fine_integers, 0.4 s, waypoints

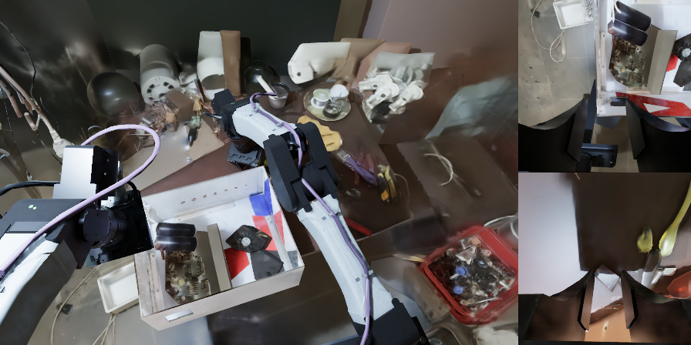R 529 -113 18, 25 -24 -94, -56 -83 6, 34. L 264 163 234, 43 2 -90, 5 -100 0, 49. Camera -10 -3 797, 54 -14 -83, -26 -97 0
52931,-11302,1820,28242,-8469,4651,3446,26392,16326,23383,-30510,-762,-6869,4937

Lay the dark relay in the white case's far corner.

54654,-10967,8586,29655,-5492,6171,2330,26388,16327,23399,-30508,-748,-6852,4990
